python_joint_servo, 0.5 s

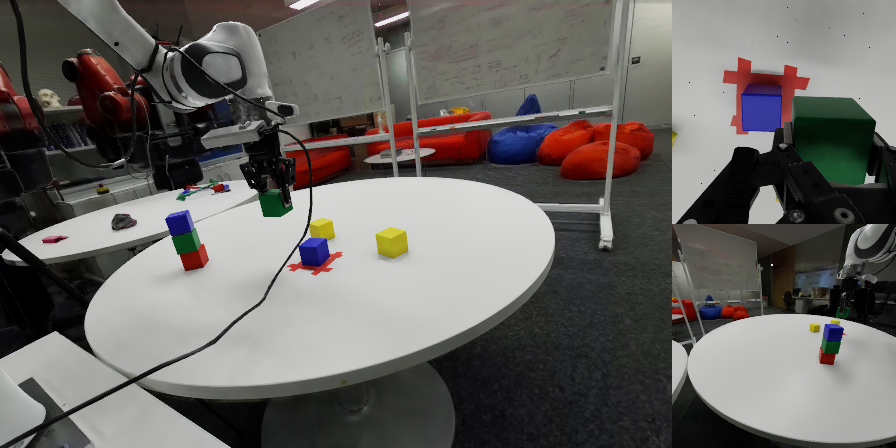R joints 13 7 -18 -131 4 139 -15, 529 -48 155, 1 2 -100, -11 99 1, 50. Camera 40 -568 319, 76 57 -32, 54 -82 -17
arm.servo_j([0.223, 0.124, -0.317, -2.281, 0.077, 2.420, -0.261])
arm.gripper.move(0.050)

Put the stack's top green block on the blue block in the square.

arm.servo_j([0.139, 0.377, -0.316, -2.134, 0.174, 2.492, -0.363])
arm.gripper.move(0.010)
